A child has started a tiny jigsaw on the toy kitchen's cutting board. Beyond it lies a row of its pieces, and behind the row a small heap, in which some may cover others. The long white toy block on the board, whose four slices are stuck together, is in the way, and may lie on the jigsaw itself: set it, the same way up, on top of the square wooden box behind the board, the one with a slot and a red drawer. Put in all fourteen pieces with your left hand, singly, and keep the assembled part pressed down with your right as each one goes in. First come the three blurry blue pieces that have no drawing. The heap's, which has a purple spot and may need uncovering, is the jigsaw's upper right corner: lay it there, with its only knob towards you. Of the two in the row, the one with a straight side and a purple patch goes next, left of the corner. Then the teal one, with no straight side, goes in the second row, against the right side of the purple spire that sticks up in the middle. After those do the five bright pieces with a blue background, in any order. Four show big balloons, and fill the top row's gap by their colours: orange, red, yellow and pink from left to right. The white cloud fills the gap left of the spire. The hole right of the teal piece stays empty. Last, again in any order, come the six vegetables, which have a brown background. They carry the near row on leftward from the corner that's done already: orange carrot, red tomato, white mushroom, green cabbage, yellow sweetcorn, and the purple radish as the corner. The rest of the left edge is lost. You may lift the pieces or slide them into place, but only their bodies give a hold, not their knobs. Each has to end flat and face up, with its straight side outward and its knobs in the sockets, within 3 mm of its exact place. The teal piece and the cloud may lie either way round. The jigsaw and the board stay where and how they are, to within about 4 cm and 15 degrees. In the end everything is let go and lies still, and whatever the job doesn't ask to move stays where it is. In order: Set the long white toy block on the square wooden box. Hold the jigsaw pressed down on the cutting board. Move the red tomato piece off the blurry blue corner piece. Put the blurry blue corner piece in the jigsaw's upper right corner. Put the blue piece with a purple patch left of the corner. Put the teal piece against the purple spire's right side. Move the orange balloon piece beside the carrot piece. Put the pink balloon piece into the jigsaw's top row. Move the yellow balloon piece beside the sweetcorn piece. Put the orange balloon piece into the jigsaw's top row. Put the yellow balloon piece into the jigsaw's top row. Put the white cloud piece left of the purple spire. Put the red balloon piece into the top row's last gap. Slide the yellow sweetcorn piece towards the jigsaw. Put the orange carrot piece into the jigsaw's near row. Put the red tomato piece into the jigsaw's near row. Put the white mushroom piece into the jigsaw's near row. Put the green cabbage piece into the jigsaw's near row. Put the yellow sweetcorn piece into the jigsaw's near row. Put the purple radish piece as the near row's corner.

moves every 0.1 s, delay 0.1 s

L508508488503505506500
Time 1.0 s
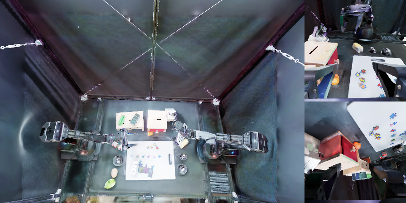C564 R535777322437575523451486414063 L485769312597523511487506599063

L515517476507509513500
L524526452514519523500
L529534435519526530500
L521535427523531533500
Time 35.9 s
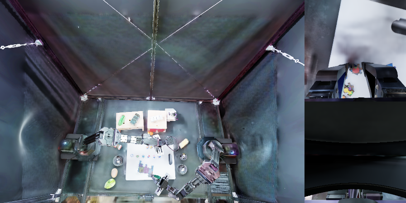C564 R502810257427539555440502420000 L523811305514599508471497596019

R501504501 L498509499499500502492
R501504501 L498508498
R502504500 L498508498
R501504501 L498508498
R501504501 L498508498499500502504
R502504500 L498508498
R501504501 L498508498
R501504501 L498508498
R501504501 L498508498
R501504501 L498508498
R501504501 L498508498
R501504501 L498508498
R502504501 L498508498
R501504501 L498508498
R502504502 L500502498499500501500
R502504502 L501496499499500499500
R501504501 L502493499499500499507
R502504501 L503488499499500498500
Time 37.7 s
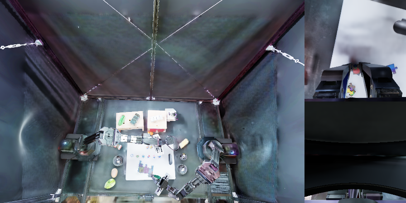C564 R502810257427539555440502420000 L523811306514599508471497596012

R502504501 L501483499500497497500
R502504501 L499478499500495495500
R501504501 L483480498499483495500
R501504501 L469484497499472496500
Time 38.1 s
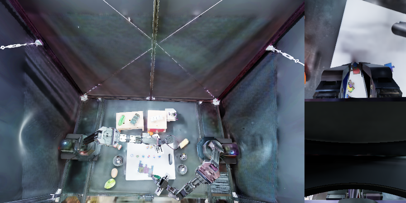C564 R502810257427539555440502420000 L522808306516598508464498593012

R501504501 L454489495498462497500
R502504500 L446491494497456497500
R501504501 L445498495498458499500
R501504501 L447504496499463501500
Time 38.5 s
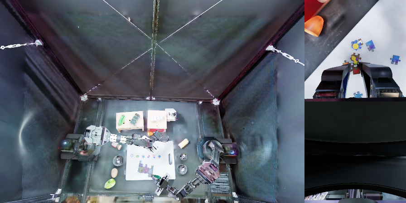C564 R502810257427539555440502420000 L505805305513598513423502563012

R501504501 L459509498500476503500
R501504501 L470512499500487504500
R501504501 L481511500501495504500
R501504501 L487509500501499504500
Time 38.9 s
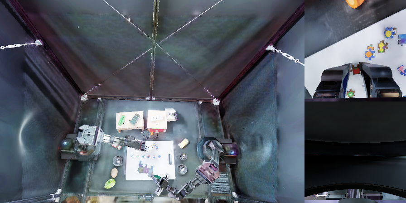C564 R502810257427539555440502420000 L491808304505599515407499537012

R501504501 L492506500501501503500
R501504501 L493506500
R502504500 L495505500
R501504501 L497503500
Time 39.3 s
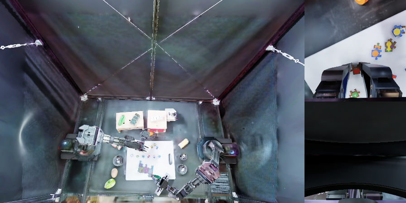C564 R502810257427539555440502420000 L490809304504599516407497537012

R501504501 L497503500
R501504501 L497503500
R501504501 L497503500
R501504501 L498502499
R501504501 L498502499
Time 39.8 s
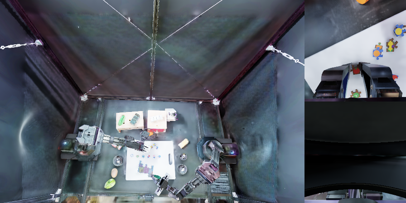C564 R502810257427539555440502420000 L489810304503599516407497537012

R501504501 L499502500
R501504501
R501504501
R501504501
R502504500
R501504501
R501504501
R501504501
R501504501
R501504501 L500500499500500500514
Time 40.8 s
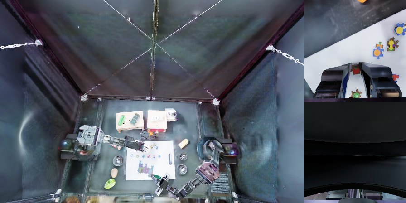C564 R502810257427539555440502420000 L489810304503599516407496537012

R502504501 L500500500500499500508
R501504501
R502504501
R502504501
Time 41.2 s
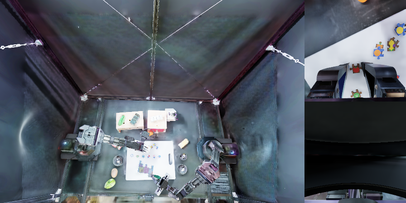C564 R502810257427539555440502420000 L489810304503599516407496537020

R502504501
R501504501
R501504501
R501504501
R501504501 L501496500
R501504501 L502493500499500498500
R501504501 L505487499499502497500
R502504501 L508482499499504495500
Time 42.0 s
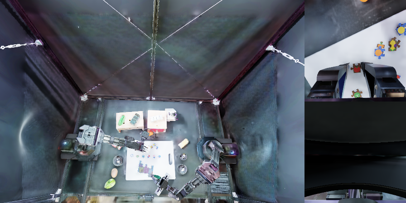C564 R502810257427539555440502420000 L489810304502599516407496537020

R501504501 L511482499500511495500
R502504502 L513485500500517496500
R502504501 L518489500501528497500
R502504501 L522489501501536497500
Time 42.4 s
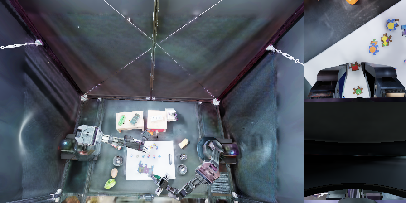C564 R502810257427539555440502420000 L490807303506599515415497553020

R501504501 L526491502501545497500
R501504501 L527494503502550498500
R502504500 L528495503502552498500
R501504501 L528495502502553498500
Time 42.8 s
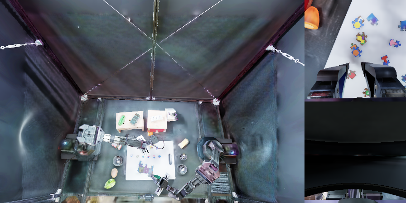C564 R502810257427539555440502420000 L498806303515598510461496592020

R501504501 L529494502501553498500
R501504501 L528494503502553498500
R501504501 L527494503502552498500
R502504500 L527493502501552498500
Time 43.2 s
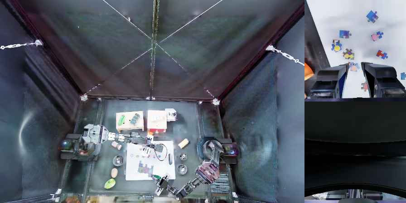C564 R502810257427539555440502420000 L506806302518598500532494594020

R501504501 L528493502501553498500
R501504501 L527493502501553498500
R502504501 L527492502501553497500
R502504501 L526492502501553497500
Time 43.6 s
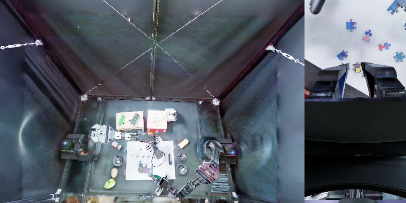C564 R502810257427539555440502420000 L514805301514598490587492549020

R502504501 L524492503501548498500
R502504501 L522492503501543498500
R501504501 L517493502500533498500
R501504501 L513495502499525499500
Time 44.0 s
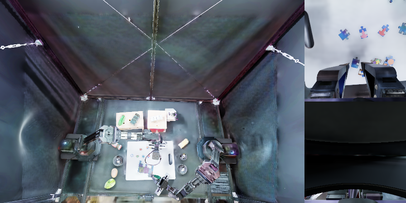C564 R502810257427539555440502420000 L520805300507598484599491489020

R501504501 L507500502499514500500
R501504501 L502504503499507501500
R501504501 L500503503499503501500
R501504501 L500501503
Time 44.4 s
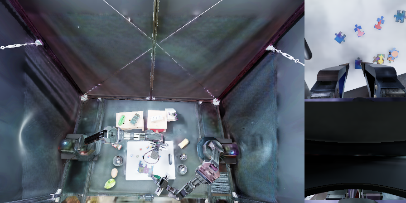C564 R502810257427539555440502420000 L520808300501599483596494471020

R501504501 L502498503
R501504501 L502497503499499499500
R501504501 L501497503
R501504501 L501497503
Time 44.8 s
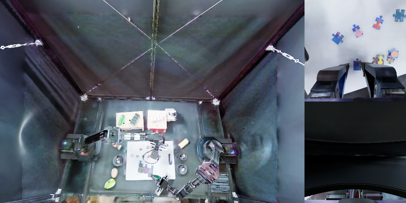C564 R502810257427539555440502420000 L520809300500599483595495470020

R502504500 L502496503
R501504501 L502496503
R501504501 L502496503
R502504500 L502496502
R501504501 L502497501
R502504500 L502497499
